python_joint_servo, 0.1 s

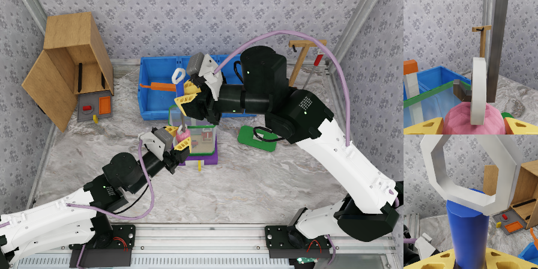R joints 49 80 102 -39 -26 -9, 203 39 471, 23 94 -25, 97 -23 2, 16. L joints -59 48 26 24 -14 0, 209 48 295, 72 -69 4, -69 -72 1, 38. Camera -153 -5 943, 49 0 -87, 0 -100 0
right.servo_j([0.851, 1.390, 1.786, -0.676, -0.454, -0.152])
right.gripper.move(0.016)
left.servo_j([-1.035, 0.835, 0.457, 0.424, -0.252, -0.003])
left.gripper.move(0.038)

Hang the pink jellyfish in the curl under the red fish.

right.servo_j([0.853, 1.390, 1.786, -0.675, -0.449, -0.150])
right.gripper.move(0.000)
left.servo_j([-1.037, 0.835, 0.469, 0.427, -0.265, 0.004])
left.gripper.move(0.033)
